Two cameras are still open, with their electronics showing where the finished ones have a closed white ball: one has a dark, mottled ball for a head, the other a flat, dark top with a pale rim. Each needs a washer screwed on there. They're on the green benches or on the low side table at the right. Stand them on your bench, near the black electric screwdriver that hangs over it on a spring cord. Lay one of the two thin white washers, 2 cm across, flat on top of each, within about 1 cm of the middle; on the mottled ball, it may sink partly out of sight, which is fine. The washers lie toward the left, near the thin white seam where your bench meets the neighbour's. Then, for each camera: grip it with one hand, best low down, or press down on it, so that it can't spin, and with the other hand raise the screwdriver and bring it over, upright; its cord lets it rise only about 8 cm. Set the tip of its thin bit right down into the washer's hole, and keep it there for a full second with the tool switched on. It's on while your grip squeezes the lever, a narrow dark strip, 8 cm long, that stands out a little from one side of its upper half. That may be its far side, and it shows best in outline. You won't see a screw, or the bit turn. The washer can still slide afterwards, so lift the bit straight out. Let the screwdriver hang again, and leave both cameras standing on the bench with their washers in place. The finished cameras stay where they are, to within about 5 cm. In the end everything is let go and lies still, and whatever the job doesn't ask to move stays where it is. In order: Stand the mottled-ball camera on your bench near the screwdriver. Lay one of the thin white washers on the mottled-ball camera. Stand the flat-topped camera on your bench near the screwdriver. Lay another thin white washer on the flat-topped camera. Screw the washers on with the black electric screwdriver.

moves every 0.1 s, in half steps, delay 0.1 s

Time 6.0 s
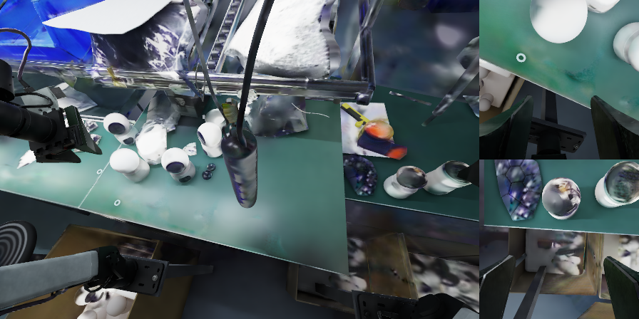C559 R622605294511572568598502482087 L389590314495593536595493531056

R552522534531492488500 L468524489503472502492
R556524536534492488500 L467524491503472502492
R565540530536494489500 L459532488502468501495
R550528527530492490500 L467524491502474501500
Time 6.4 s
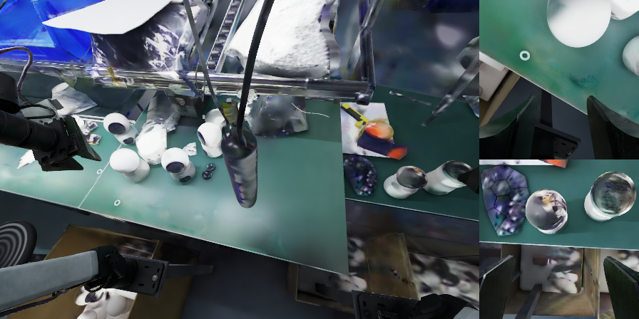C559 R630614295513565575598502481087 L385596312491594534590493543048

R552522531532492487500 L468528489500472503494
R557516534535492483500 L468534489500472503494
R565534530536494484500 L463544486499468502500
R551524525529494487500 L469532487500474503500
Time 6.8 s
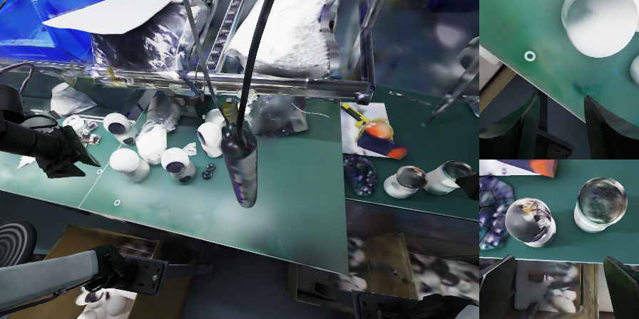C559 R637623297514557581598503480087 L381603310488594531584493554043

R553518526531494485500 L469540487500472503500
R557514530533494485500 L468556486500470503500
R558522525532494487500 L469564482499468502500
R547526520530496490500 L469568482500468503500
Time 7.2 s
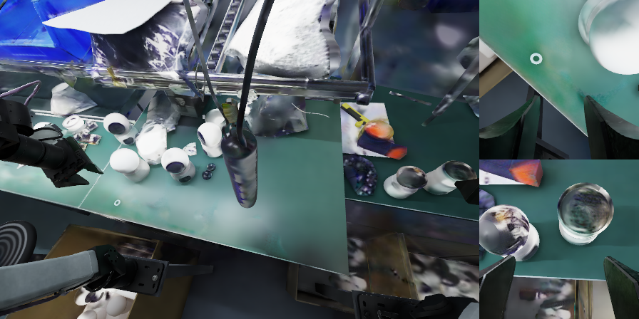C559 R645632298516548586598503480087 L377611308486595527576493564043

R540510520528494489500 L469564487502472504500
R535498520526494489500 L471562489502474504500
R527492517522494491500 L476546492502478504500
R521488515519496491500 L480540497501484506500
